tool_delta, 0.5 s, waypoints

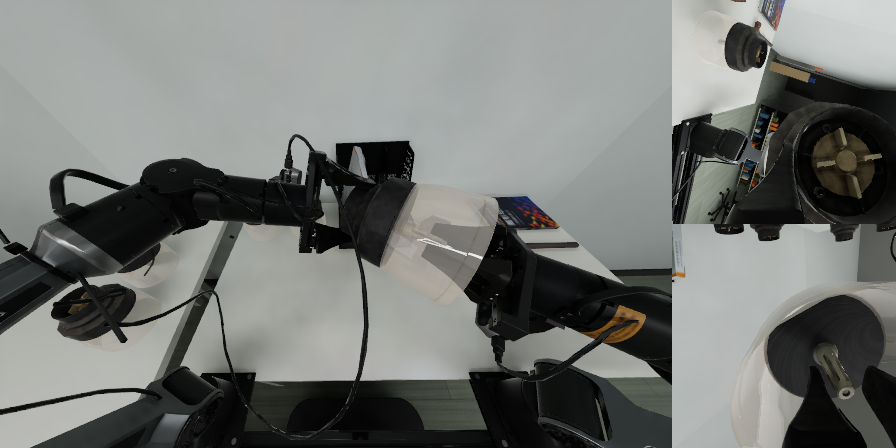R 119 191 141, -84 0 54, -53 -10 -84, 35. L 27 190 204, 96 26 12, 22 -93 31, 76. Camera 539, -2 73 68, 100 3 0

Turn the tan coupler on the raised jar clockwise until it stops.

R500500500500500500501 L508493466496512497483
